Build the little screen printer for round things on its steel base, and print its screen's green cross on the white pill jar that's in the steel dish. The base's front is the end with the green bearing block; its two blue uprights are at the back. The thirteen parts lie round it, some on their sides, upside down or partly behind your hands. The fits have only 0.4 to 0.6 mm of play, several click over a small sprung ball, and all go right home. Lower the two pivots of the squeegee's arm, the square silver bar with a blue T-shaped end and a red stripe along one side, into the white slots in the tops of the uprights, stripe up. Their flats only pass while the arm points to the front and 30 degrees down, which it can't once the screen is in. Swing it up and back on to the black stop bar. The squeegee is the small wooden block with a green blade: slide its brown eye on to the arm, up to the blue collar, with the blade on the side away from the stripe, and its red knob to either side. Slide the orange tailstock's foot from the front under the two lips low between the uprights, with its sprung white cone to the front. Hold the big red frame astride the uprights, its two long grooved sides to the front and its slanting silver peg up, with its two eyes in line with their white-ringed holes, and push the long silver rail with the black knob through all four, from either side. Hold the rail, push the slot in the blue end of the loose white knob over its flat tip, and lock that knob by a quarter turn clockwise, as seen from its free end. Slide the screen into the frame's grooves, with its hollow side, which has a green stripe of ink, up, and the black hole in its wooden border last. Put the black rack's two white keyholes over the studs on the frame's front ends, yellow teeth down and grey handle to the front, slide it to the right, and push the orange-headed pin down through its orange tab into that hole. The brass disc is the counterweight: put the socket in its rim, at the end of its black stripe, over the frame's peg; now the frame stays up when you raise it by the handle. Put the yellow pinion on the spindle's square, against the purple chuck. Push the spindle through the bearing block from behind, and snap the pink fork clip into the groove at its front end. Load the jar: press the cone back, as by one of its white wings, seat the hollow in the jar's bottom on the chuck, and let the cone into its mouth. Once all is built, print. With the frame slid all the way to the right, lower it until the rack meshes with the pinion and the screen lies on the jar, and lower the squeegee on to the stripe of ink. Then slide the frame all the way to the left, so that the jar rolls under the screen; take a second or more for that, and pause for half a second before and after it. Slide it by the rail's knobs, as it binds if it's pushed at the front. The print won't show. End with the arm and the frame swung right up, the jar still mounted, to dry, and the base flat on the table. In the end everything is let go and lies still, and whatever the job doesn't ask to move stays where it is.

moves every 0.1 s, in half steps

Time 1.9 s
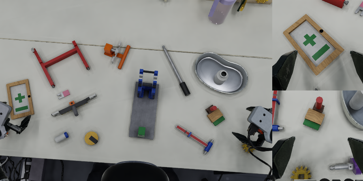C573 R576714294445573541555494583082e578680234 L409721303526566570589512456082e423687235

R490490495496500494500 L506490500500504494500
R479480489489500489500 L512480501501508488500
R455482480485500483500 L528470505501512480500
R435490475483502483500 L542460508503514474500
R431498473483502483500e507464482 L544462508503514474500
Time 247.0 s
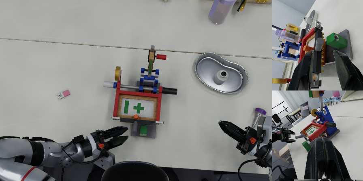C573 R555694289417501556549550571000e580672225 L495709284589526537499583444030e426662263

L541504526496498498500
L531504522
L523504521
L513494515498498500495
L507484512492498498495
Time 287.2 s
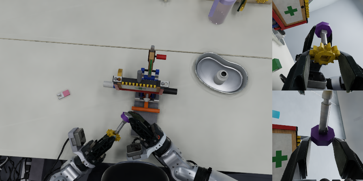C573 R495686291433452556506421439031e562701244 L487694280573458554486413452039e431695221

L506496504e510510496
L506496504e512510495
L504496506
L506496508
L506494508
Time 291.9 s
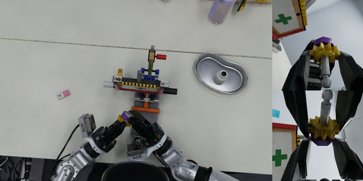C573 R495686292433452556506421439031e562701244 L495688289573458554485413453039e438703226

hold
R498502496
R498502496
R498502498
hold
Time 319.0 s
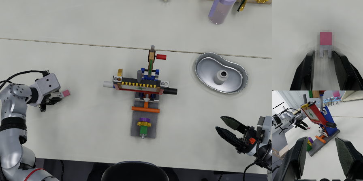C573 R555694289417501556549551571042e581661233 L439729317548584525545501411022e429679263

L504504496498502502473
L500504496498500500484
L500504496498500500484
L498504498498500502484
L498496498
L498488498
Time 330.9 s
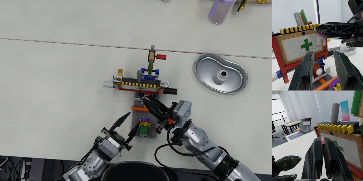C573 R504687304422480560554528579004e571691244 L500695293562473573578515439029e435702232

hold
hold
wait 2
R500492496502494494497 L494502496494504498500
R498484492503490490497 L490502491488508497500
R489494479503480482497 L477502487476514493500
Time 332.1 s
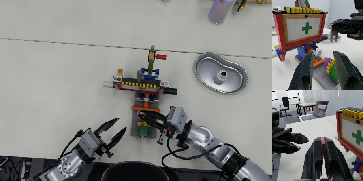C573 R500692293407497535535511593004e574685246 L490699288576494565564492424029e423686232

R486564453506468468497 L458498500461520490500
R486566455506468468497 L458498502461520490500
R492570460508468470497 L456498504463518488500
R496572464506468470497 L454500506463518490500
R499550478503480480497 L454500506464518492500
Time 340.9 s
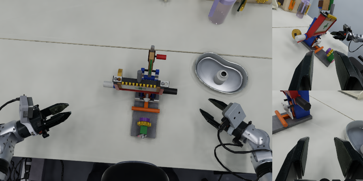C573 R552712307431528566569499572041e579676238 L455694297590502543537449422029e419671238

R571490549508530504500
R568490547506530504500
R562492543506528504500
R556490539506526502500 Le502512494
R548490532506522502500 Le502512494
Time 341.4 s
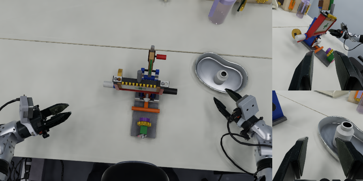C573 R562713314443526578580499559042e578679241 L455694297590501543537449423029e419672238

R533490522504516502500
R527490523506516502500
R523488523506516502500
R523488523506516502500
R521488523506514502500
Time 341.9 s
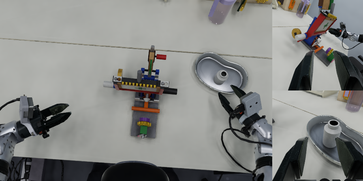C573 R567714318451525584586500550042e577681242 L455694297590502543538449423029e419673238

R521488521506514502500
R521488521506514502500
R521488521506514502500
R517488517506510502500
R513488511504508500500
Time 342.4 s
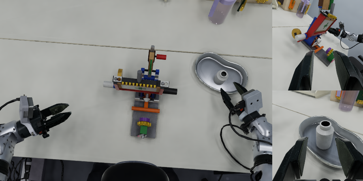C573 R569714321457524587590500544042e576682243 L455694297590502543538449422029e419673238

R510486507504504500500
R506486508
R510486505
R508486506
R506488506
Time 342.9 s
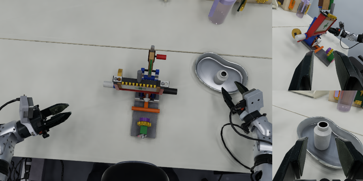C573 R570714322458523588590500543042e576682244 L455694297590502543538449422029e419673238

R504490504
R504494502
hold
hold
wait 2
R495504512500502500500
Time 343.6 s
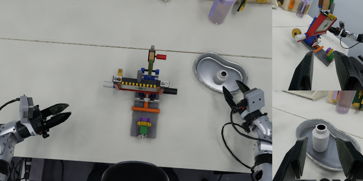C573 R570712322458522588590499543042e576682244 L455694297590502543538449422029e419673238

R489508525500504498500
R486512535500506496500
R486520533498506496500
R489520525498504496500
R491518518
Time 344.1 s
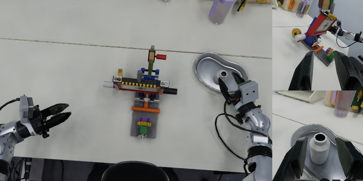C573 R568713329462520590592498539042e574684249 L455694297590502543538449422029e419673238

R493514512
R493512510
R492510506
R492510504
R492508502
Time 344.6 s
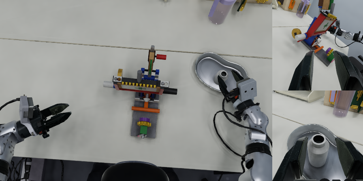C573 R568714331463520591592497538042e573685251 L455694297590502543538449422029e419673238

R492508502
R490508501496498500460
R490508501496498500460
R492504500498498500472
R498504500500498498478
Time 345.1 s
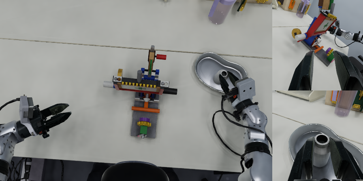C573 R567714331462521590592498539022e572685251 L455694297590502543538449422029e419673238

R498504500500500498478
R500504498498500500478
R500494498
R500486498
R500468498
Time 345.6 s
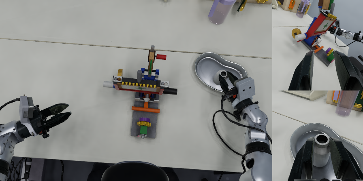C573 R567713331462523589592497540022e573684250 L455694297590502543538449422029e419673238

R500450500
R500440502
R498436502
R500454502
R500472504504502504490
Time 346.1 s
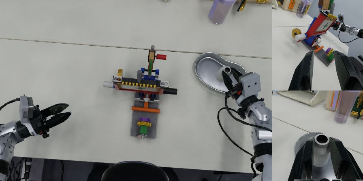C573 R566704331461524589591497540022e577678248 L455694297590502543538449422029e419673238

R502486504
R504486504506502502490
R504486504
R506486504
R504492504
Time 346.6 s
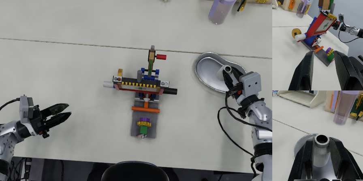C573 R567703331462523590592497540022e577678248 L455694297590502543538449422029e419673238

R502496502
hold
hold
hold
hold
R494482496496496504490
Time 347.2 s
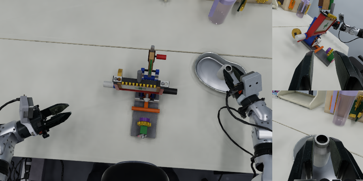C573 R567702331462521590592498539022e577677248 L455694297590502543538449422029e419673238

R488466493492490508490
R473448483489486513490
R461434480487484515490
R451428476487482517490
R463454484491486512490
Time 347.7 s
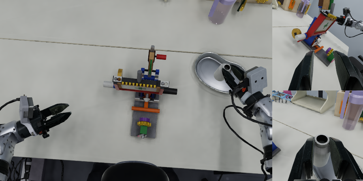C573 R561691327452525584587509548022e579668245 L455694297590502543538449422029e419673238

R459458482491486512490
R455452476489486515490
R444438471487482517490
R459458480491486512490
R455464476491486512490
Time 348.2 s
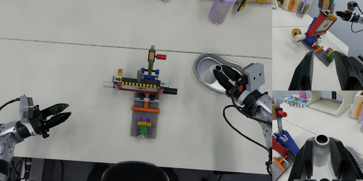C573 R552682323440526576580521556022e580662243 L455694297590502543538449422029e419673238

R448464471489484515490
R436454463487482517490
R457468476491488512490
R455478472489486513490
R444482469487484515490e502508500
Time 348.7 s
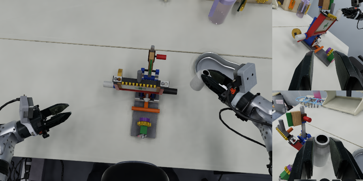C573 R541675316430525566571534562022e580659242 L455694297590502543538449422029e419673238

R434478461485480517490e502510502
R432484459487480517490
R430492457485478519490
R432502459485480519490
R434514461483480519490 L510492497498500496500
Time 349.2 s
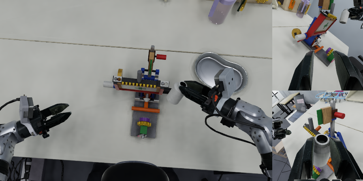C573 R526674308417521552554551567022e579664244 L455694297590502543538449423029e419673237

R434520459485480517490 L522484493496500492500
R438520461487480513490 L528476493495500488500e499502486
R442530461487480513490 L545480488495502484500e501514484
R444542463485480513490 L559488483493504482500
R446550465485480513490 L569496478493506484500
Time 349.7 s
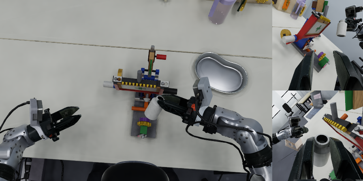C573 R513679300408513537536565567022e576679247 L464692295591496542532442425029e419675234

R448556469483478515490e472560509 L573500478493506480509
R452556468483476517490e468560510 L579506476491506478509
R465550474485478513490 L569508476493506482505
R481536483490488503490 L573510474493508484509e518550495
R492520490494494498490 L571512476493508484509e522554497
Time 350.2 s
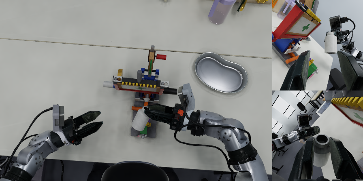C573 R505687296403506524520574564022e571689249 L479693291590483540521435427044e422683233

R494510492 L571510476493510484505
R494508492e490516501 L547510480496508492500
R494506492e488518501 L541506484496508492509
R498504494 L539502488498508492509
R500504498 L542500490498508492505
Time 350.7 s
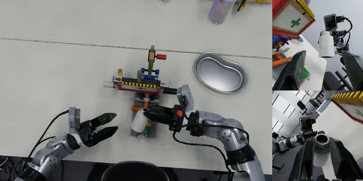C573 R505688295403506523520575564022e570690249 L488694289590477538513431428055e426691234

R498502496 L535502488496508494500
L529502488498506494500
L527500489498506494500
Re490514501 L525500489498506494500
Re488516501 L526500491498506494500
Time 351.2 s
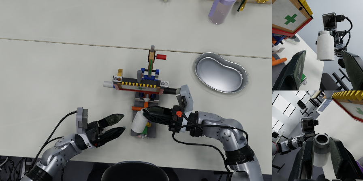C573 R504688294403506523520575564022e570691249 L493694289589474537509430430055e428694235

L525500489500506494500
L521500489500506496500
L514500491
L510498492
L510500492
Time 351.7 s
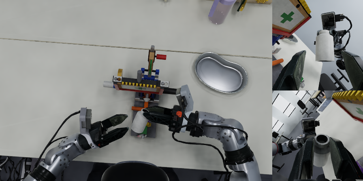C573 R505688294403507523520574564022e569692249 L494694288589473536507429429055e429696236

L510500492
L510498492
L506498494
L504496496
L502498498
